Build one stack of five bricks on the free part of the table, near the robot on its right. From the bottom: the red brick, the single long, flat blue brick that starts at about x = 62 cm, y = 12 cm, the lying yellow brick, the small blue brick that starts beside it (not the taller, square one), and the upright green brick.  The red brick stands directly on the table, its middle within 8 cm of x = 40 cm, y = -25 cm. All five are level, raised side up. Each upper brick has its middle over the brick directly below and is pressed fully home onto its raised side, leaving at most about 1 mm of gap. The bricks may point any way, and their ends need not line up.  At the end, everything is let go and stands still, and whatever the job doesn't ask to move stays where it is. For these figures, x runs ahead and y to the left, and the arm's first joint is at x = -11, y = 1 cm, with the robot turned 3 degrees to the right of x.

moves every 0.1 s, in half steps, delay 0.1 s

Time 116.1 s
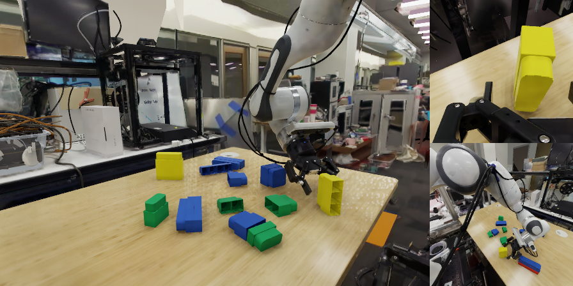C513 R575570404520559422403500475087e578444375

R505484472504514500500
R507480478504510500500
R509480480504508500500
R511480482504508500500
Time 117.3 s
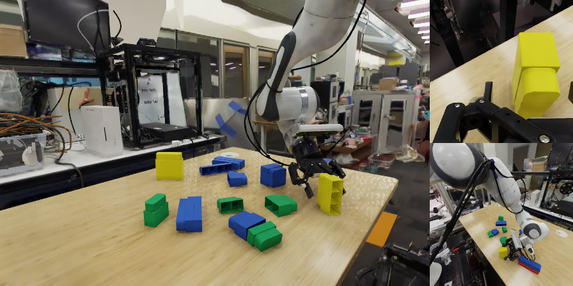C513 R575571401514561422402500482087e579440374

R506490492
R506498494
R504504496
R504506500
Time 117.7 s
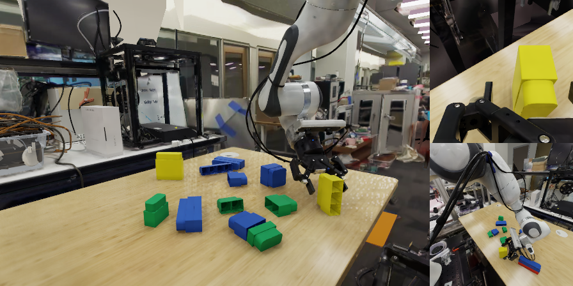C513 R576568400513562422401499483087e579437373

R502506502
R502504504
R502504504
R504504504
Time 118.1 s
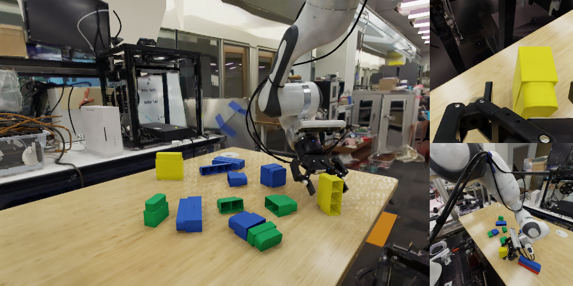C513 R576568400513562422401500483087e579437373

R504504504
R504504504
R502504504
R502504504
R500504504
R500502504
hold
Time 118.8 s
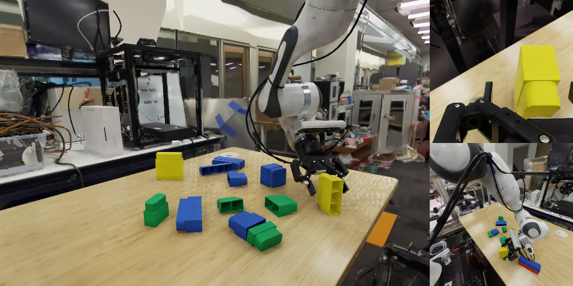C513 R576569400514562423402500482087e579437373

hold
hold
hold
hold
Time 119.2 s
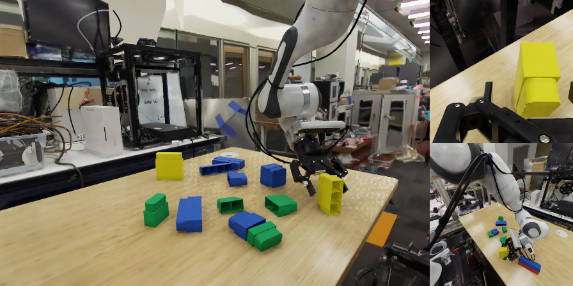C513 R576569400514562423402500482087e579438373

hold
R500498498498502500460
R500498498498502500460
R500498498498502500460
R500498498498502500460
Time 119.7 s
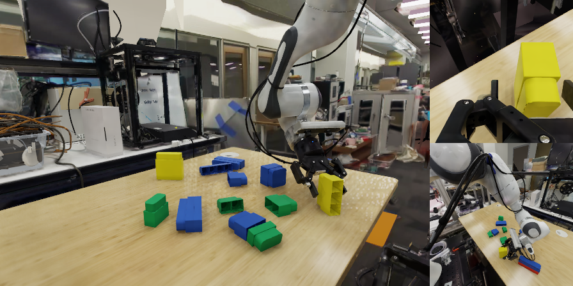C513 R576569400514562423402500482071e579438373

R500498498498502500460
R498498500498502500460
R498498500500500502460
R498500500500500502461
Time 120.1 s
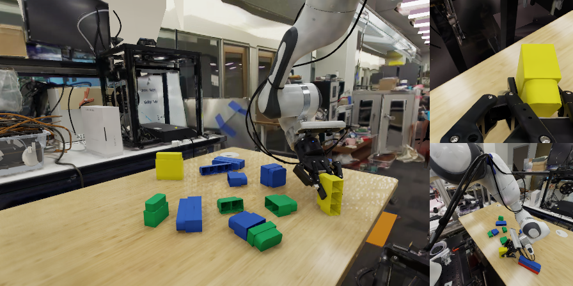C513 R577569400514561422402500482032e579438374

R498500500500500502468
R498500500500500502468
R498500500500500502468
hold
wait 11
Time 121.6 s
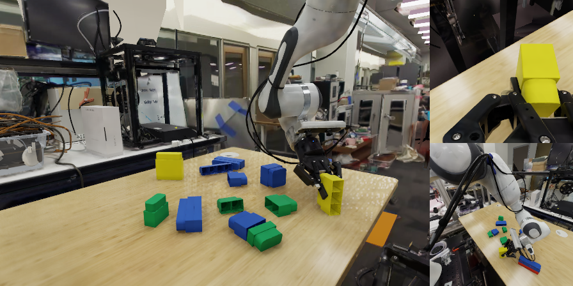C513 R576569400514561422402500482032e579437374

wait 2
R498488500
R498476500
R498446500502502500490
R500418502504502500490
R508396510516508501490
R517384517528514501490
R525390521540520502490
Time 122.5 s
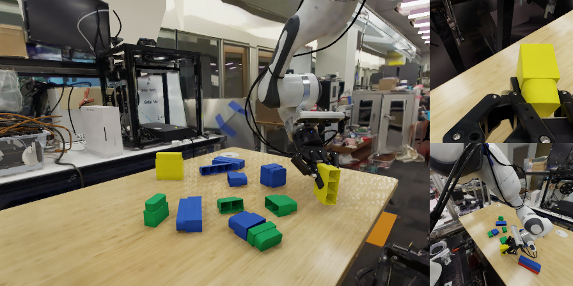C513 R575561403511564424401498483032e581431371

R527404521548524502490
R523420515550526502490
R520434509550528504490
R516446507550530506490
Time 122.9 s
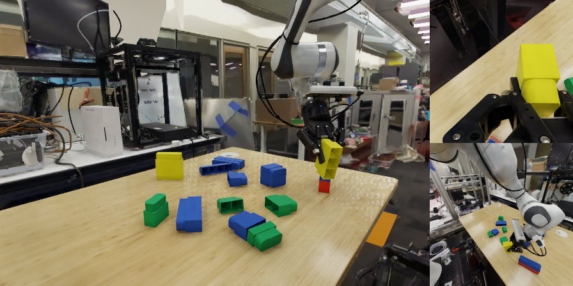C513 R578548412503580440400498492032e587415363

R516456509550530506490
R516462511550530506490
R516468511550530506490
R515472513550528504490
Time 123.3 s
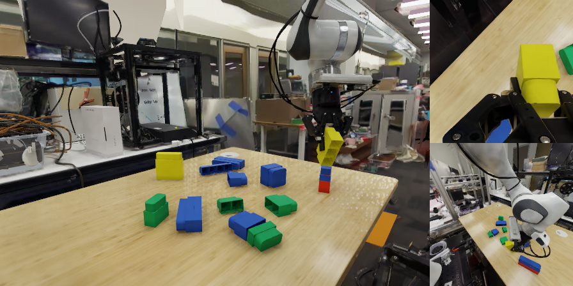C513 R581542419493593465400495505032e593402352

R515474513550528504490
R517478515550528500490
R517480515550528496490
R517484515549526490490
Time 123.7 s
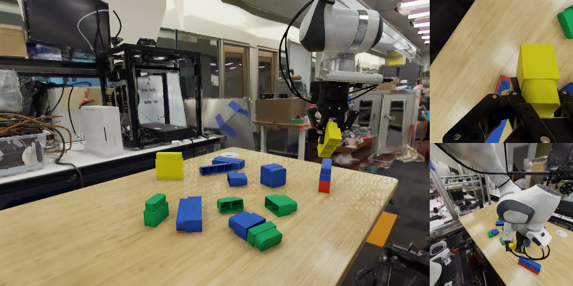C513 R583539426491599491401492515032e597396345

R517488515547524488490
R519494517547522482490
R523498521547522480490
R525504523545522478490
